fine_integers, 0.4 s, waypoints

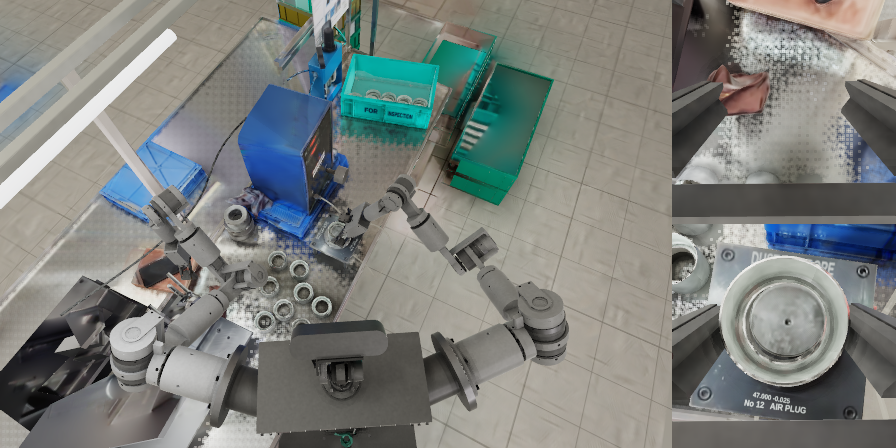R 487 -16 125, 19 45 -87, 92 -39 0, 69. L 388 476 138, -3 -1 -100, 100 -1 -2, 74. Camera -142 -1 1390, 46 -1 -89, -6 -100 -2
48729,-1611,12521,-23330,-15408,-6107,6891,38769,47641,13832,-22275,-21992,379,7420

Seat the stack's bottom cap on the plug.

48791,-1593,11840,-23317,-15457,-6159,6323,38776,47638,13838,-22277,-21993,378,7420
